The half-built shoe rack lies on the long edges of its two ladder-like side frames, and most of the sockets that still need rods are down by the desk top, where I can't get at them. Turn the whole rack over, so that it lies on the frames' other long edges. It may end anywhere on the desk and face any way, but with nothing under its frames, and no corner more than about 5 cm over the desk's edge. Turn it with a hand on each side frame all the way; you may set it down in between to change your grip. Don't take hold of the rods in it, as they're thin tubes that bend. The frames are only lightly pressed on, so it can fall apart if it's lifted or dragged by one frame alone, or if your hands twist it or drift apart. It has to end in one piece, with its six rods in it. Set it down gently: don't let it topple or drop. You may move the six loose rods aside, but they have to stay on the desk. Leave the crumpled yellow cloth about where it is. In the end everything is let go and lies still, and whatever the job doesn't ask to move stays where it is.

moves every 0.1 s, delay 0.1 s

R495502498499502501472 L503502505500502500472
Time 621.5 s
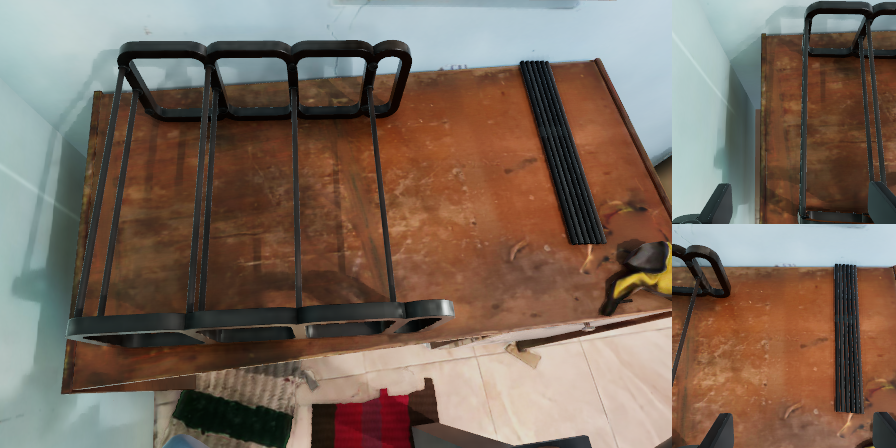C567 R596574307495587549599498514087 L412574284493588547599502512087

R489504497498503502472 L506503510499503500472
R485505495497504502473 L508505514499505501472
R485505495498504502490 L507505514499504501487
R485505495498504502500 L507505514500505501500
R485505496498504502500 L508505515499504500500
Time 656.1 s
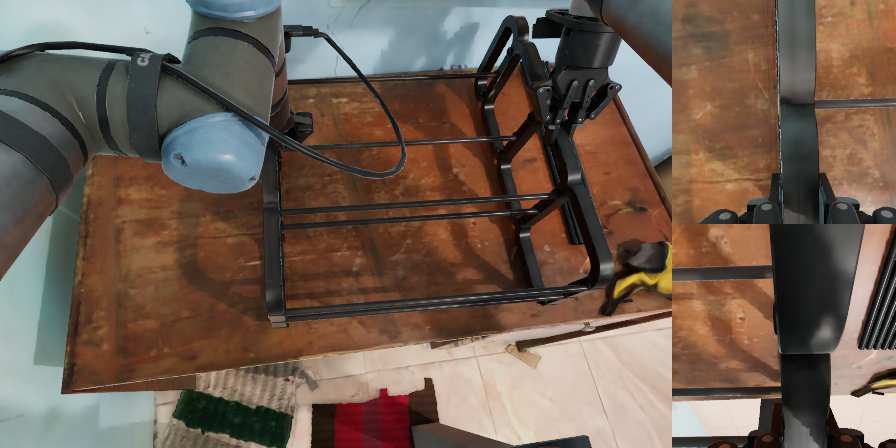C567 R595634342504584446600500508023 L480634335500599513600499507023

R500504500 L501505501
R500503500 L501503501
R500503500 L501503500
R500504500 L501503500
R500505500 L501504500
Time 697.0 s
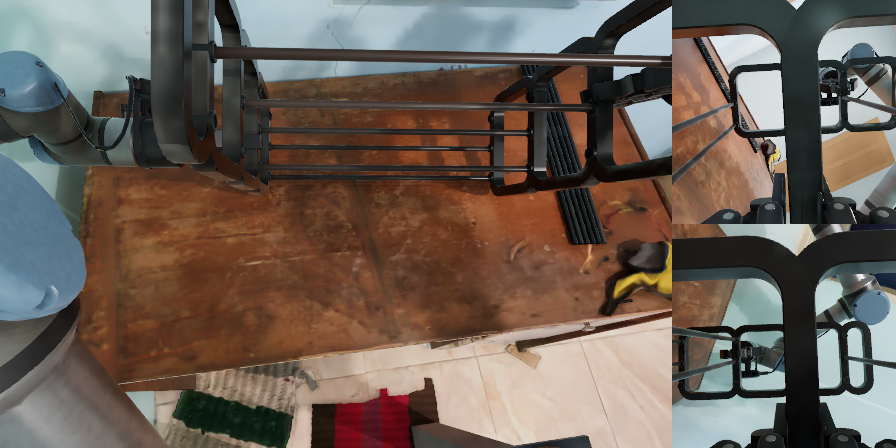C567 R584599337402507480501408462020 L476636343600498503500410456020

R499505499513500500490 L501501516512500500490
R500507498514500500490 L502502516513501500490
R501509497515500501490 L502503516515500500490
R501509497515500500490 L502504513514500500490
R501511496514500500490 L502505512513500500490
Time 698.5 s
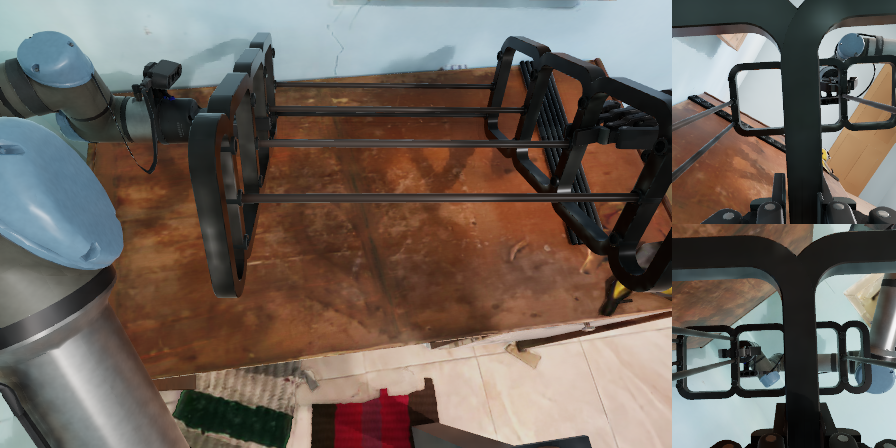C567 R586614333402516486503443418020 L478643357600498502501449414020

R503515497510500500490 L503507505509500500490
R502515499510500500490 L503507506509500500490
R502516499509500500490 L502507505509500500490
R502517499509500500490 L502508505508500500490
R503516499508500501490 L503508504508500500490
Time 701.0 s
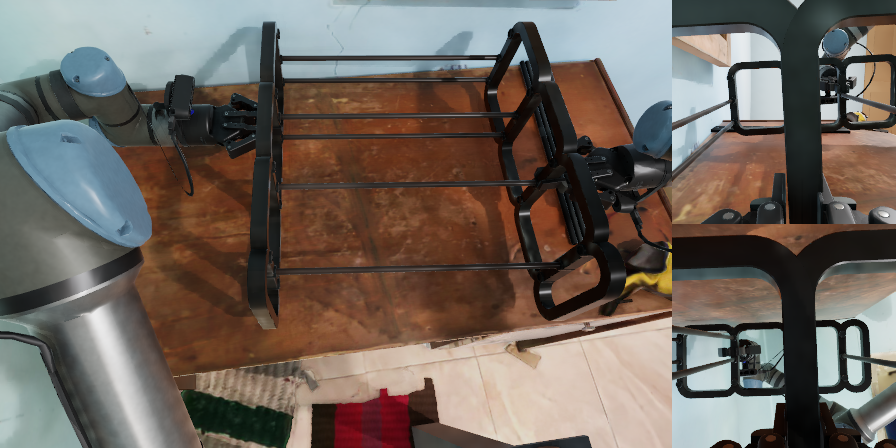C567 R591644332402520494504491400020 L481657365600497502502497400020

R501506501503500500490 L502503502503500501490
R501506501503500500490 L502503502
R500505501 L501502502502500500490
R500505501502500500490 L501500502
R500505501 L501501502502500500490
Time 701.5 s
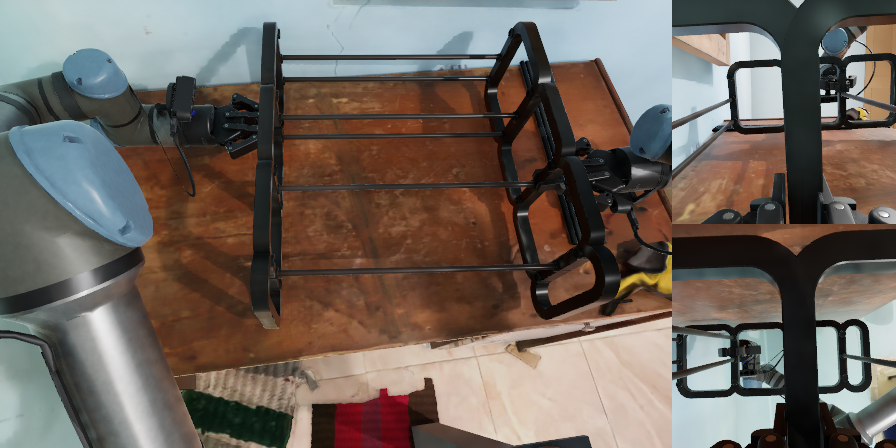C567 R591646332402520494504494400020 L482658366600498503503500400020

R500504501502500500490 L501502501
R500504501 L501502501
R500503501502501501490 L501501501502500500490
R500504501 L502501501
R500502501
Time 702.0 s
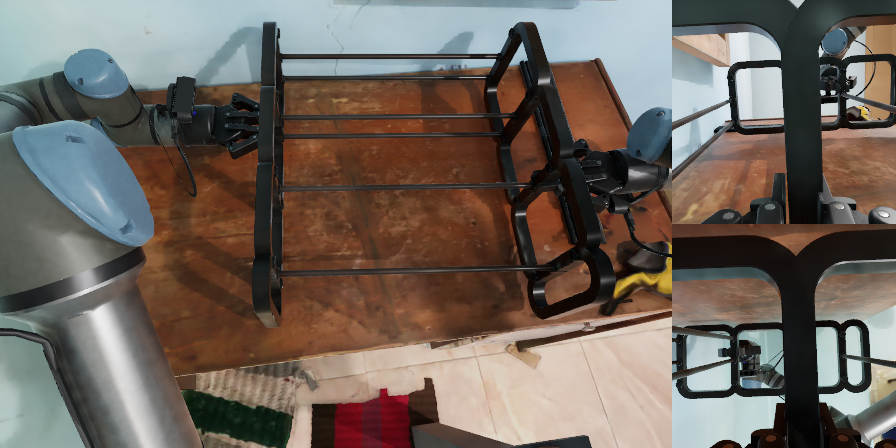C567 R591648333402520495504496400020 L482658367600498503503502400020

R500502500 L501501501
R500502500501500500490
R500503500 L501501501501500500490
R500504501502500500490 L501501501
R500504501 L501502501502500500490
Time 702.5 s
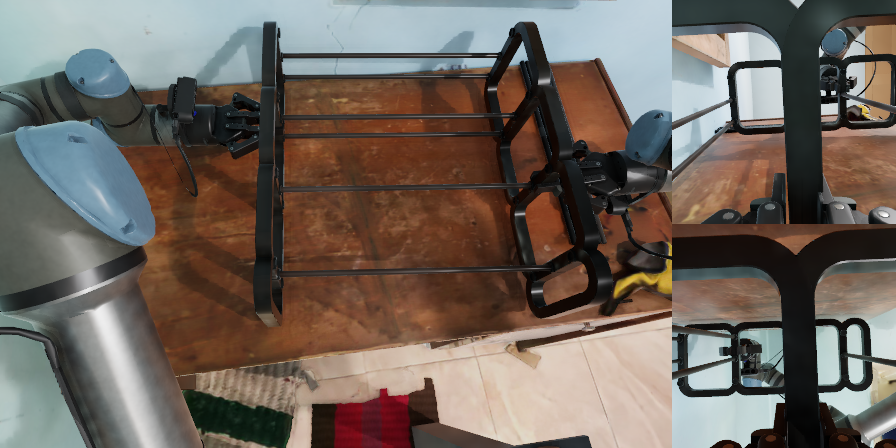C567 R591648333402519496504497400020 L482659367600498503503504400020

R500504501 L501502501
R500503501502500500490
R500502500
hold
hold
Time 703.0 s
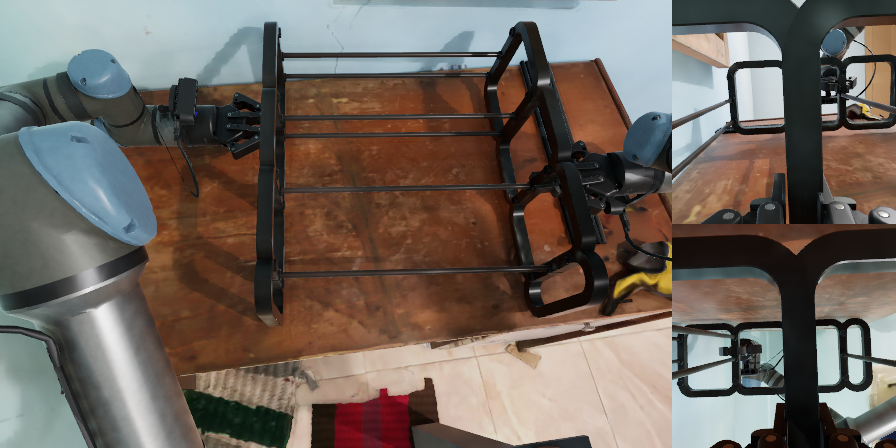C567 R591650333402519496504499400020 L482659367600498503503505400020

hold
hold
R499502501 L500501501
R499503501
R499504500499500501490 L500501500500500501490
R499504500 L500501499
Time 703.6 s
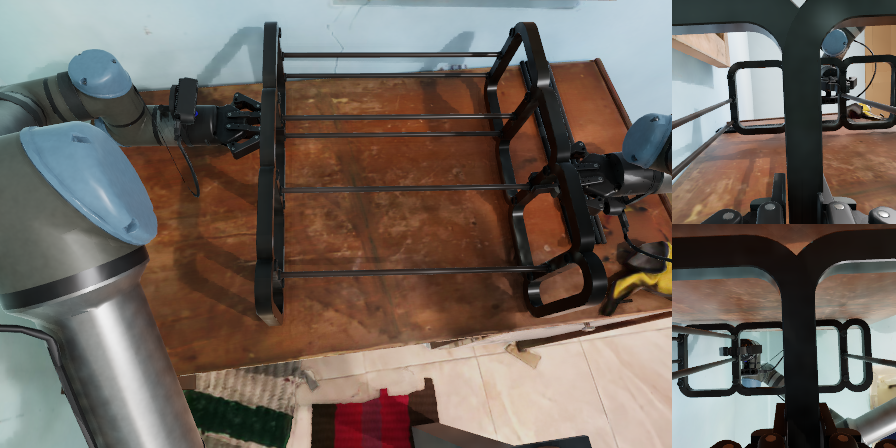C567 R591650333402519496504500400020 L482660367600498503503505400020

R499503500
R500502501 L500499500500500501490
R499502500 L500500500
R499503501
R499503501499500501490
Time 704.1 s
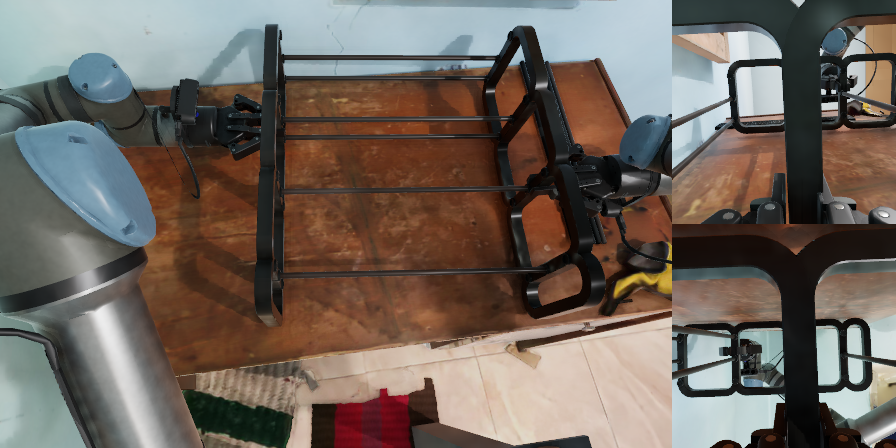C567 R591652333402519496504499400020 L482661367600499503503504400020

R499503501 L500500500
R499502500 L501501500
hold
R499502500
R499502500 L501502500
R499503500 L501502500
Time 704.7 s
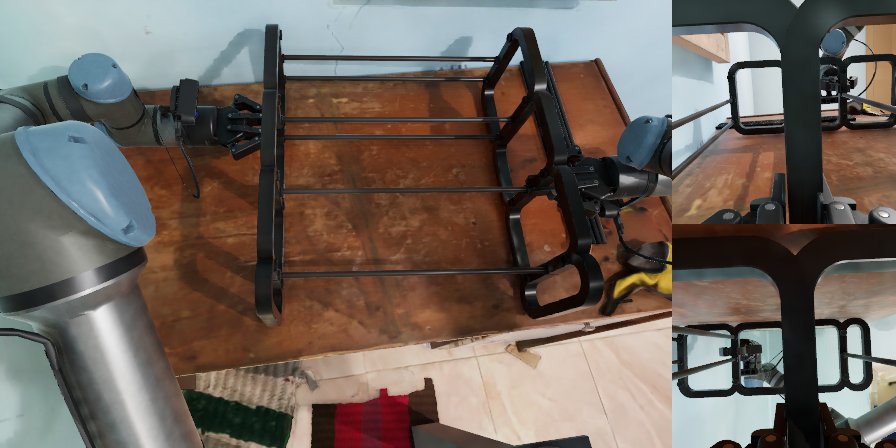C567 R591653333402518496504498400020 L482661367600499503503505400020

R499502500 L501503500
R499502500 L501502500
R499502500 L501502500
R499502500
R499502500 L501502500
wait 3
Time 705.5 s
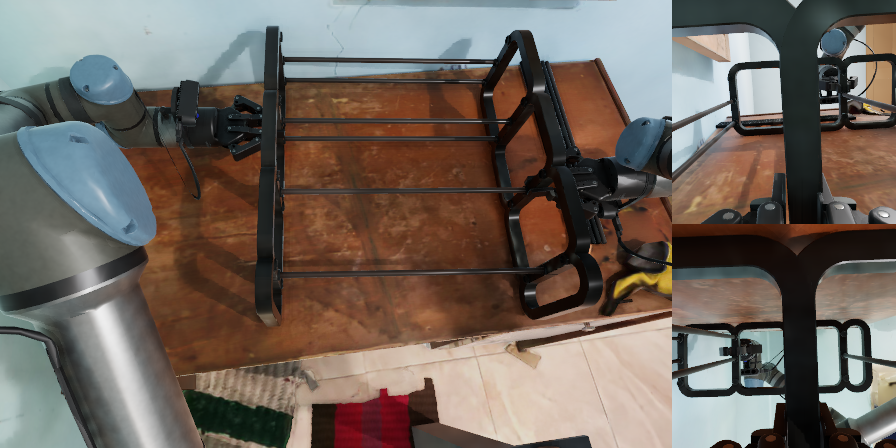C567 R591653333402518496504498400020 L482662367600499503503505400020

hold
R499501500500500500528 L501501499499501500528
R499501500500500500528 L501501499499501500528
R499501500500500500528 L501500499499501500528
R500501500500499500518 L500500500500500500520
R500501500500499500505 L500500500500500500508
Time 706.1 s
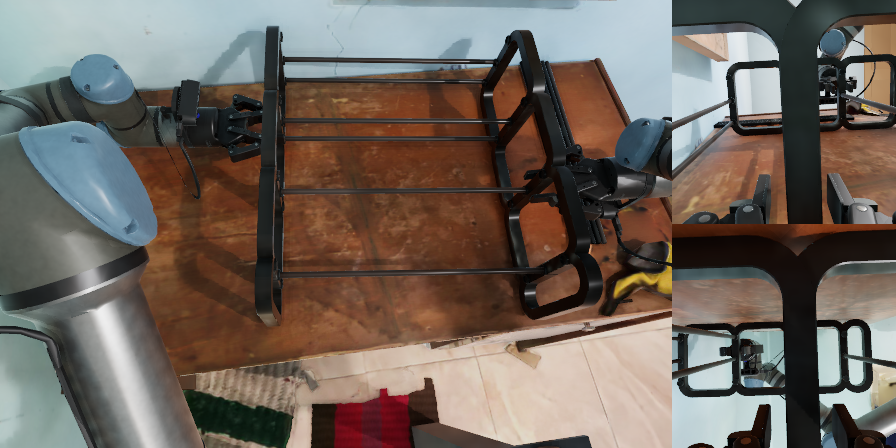C567 R591654333402518496504499400045 L482662367600499502502504400044

hold
hold
hold
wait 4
R505496500500500500513 L495497500500500500513
R509492500500500500513 L490494500500500500513
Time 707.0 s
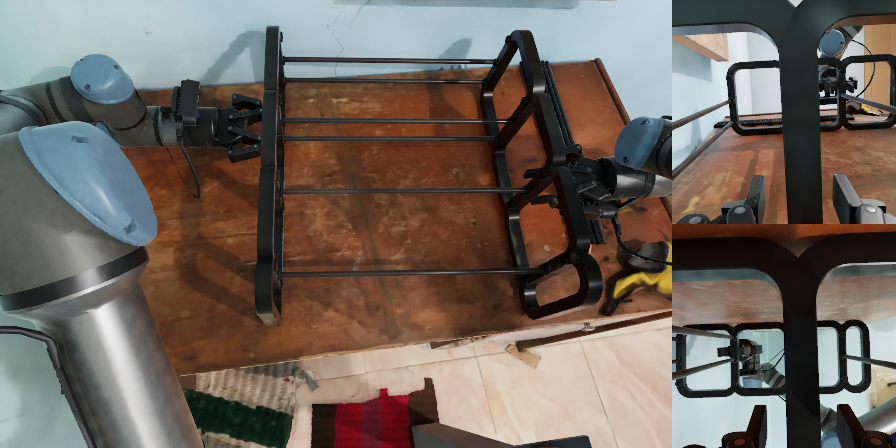C567 R591654333402518495505498400048 L482662367600499502502504400048

R517485501500500500512 L482488500500500500513
R521481501 L477484500
R522478502 L477480500
R519478501 L480480500
R513480501 L487481501
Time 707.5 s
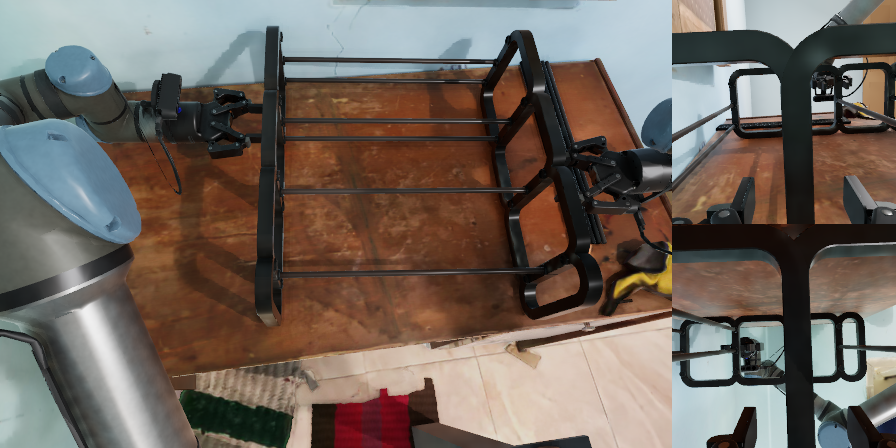C567 R598647333402518495505498400061 L475657367600499502502503400061

R509483500 L491483501
R504490500 L496489501
R502495500 L498494501
L499497501
L499497501
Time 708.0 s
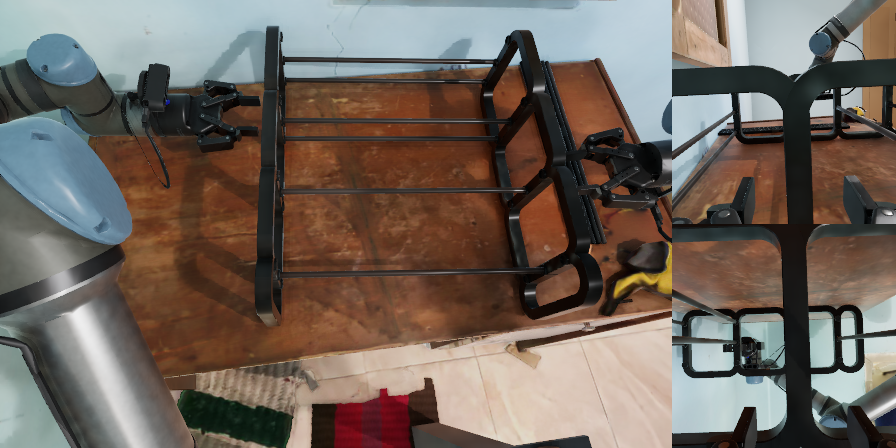C567 R601642334402518495505498400061 L472652367600499502502503400061

L499498500
hold
hold
hold
hold
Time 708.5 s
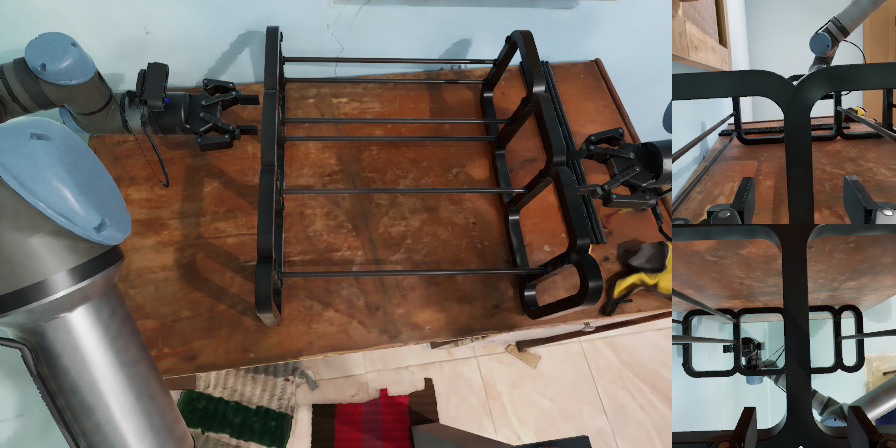C567 R601642334402518495505498400061 L472652367600499502502504400061

hold
hold
hold
hold
hold
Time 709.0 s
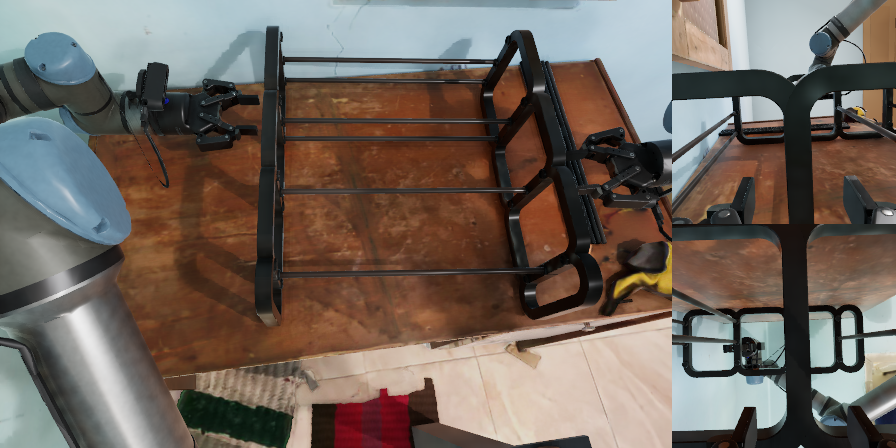C567 R601642334402518495505498400061 L472652367600499502502504400061

hold
hold
hold
hold
hold
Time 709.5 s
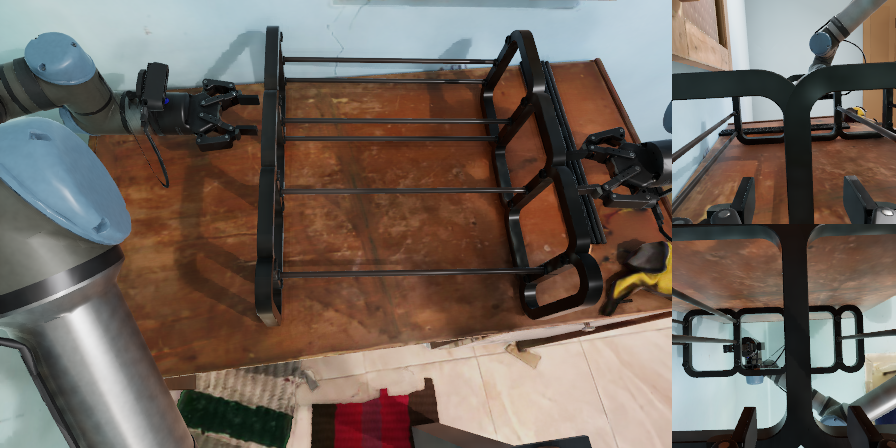C567 R601642334402518495505498400061 L472652367600499502502504400061

done
